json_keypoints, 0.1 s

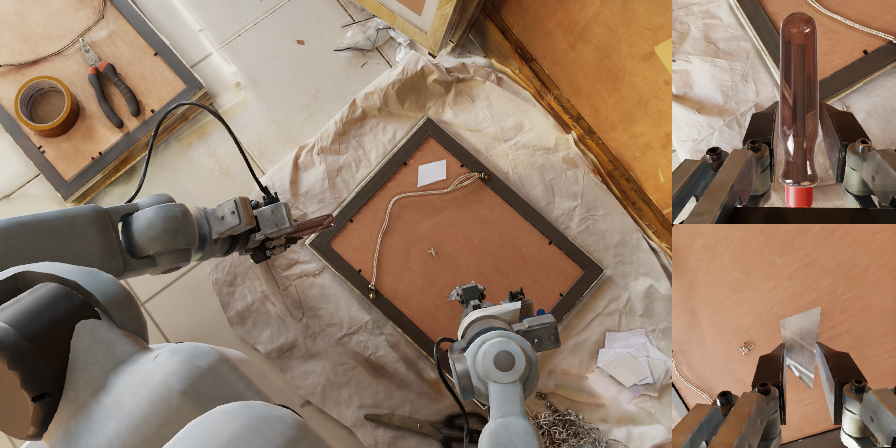R 366 -22 69, 29 28 -91, -48 -78 -39, 21. L 249 242 106, 50 -28 -82, -49 -87 1, 26. Camera 137 47 1329, 13 13 -98, 69 -72 0
{"right": {"points": [331.4, -55.7, 178.7, 376.3, -6.4, 76.9, 356.7, -38.3, 60.9]}, "left": {"points": [189.1, 275.6, 204.0, 237.6, 221.6, 105.8, 259.8, 261.4, 105.4]}}

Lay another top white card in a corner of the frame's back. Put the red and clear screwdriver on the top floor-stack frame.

{"right": {"points": [316.9, 5.3, 179.3, 353.3, 57.7, 76.7, 342.7, 35.5, 65.2]}, "left": {"points": [184.9, 310.3, 211.3, 250.5, 287.2, 113.0, 254.1, 306.8, 112.9]}}
